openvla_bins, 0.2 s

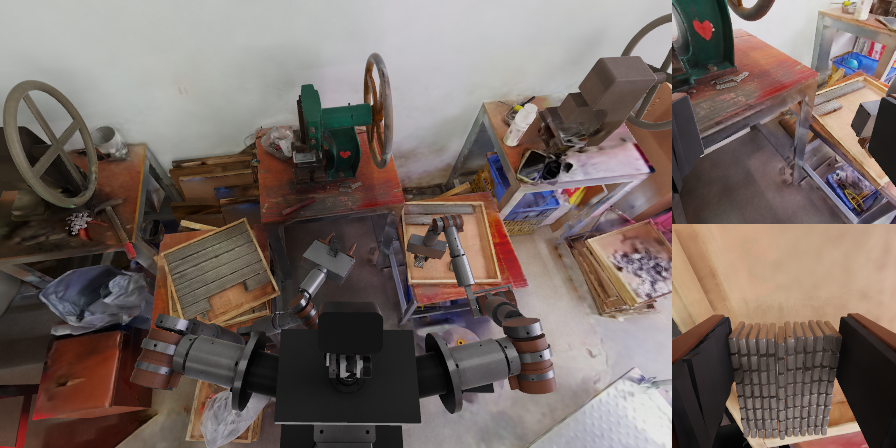R 365 141 1566, -1 48 88, 96 23 -12, 41. L 21 62 1216, 45 -56 69, 88 42 -23, 71. Camera 1508, 0 -47 -88

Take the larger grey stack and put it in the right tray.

138 134 131 127 128 126 0 128 128 128 128 128 128 255
